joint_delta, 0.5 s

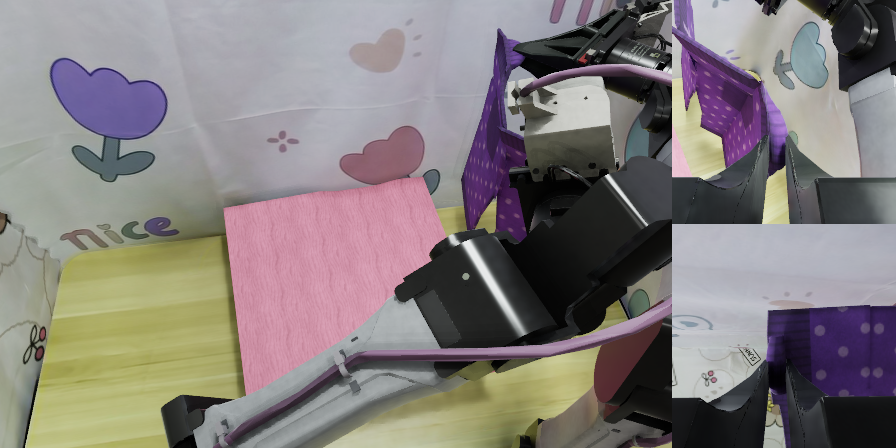R joints -26 95 100 -20 -61 69, 430 -259 419, 81 58 -12, -2 -18 -98, 12. L joints -76 110 137 -48 -41 -43, 209 -231 429, 80 -53 -27, -38 -80 46, 12. Camera -50 53 834, 54 -9 -84, -16 -99 0

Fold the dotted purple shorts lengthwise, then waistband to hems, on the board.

R521492487424547361488 L497508487450490526488
